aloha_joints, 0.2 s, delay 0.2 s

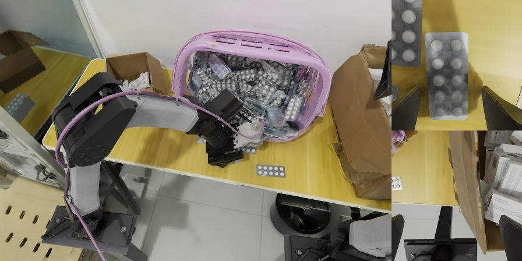R joints -12 85 110 -87 -4 -9, 276 -359 313, 47 -2 -88, -3 -100 1, 87. L joints -48 111 67 -21 18 32, 246 -22 19, 4 -52 -85, -100 -9 1, 57. Camera -121 17 716, 54 7 -84, 12 -99 0
[-0.845, 1.933, 1.178, -0.362, 0.320, 0.556, 0.65, -0.201, 1.489, 1.920, -1.513, -0.076, -0.154, 1.00]

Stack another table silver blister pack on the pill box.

[-0.845, 1.938, 1.174, -0.343, 0.320, 0.555, 0.65, -0.201, 1.489, 1.920, -1.513, -0.076, -0.154, 1.00]
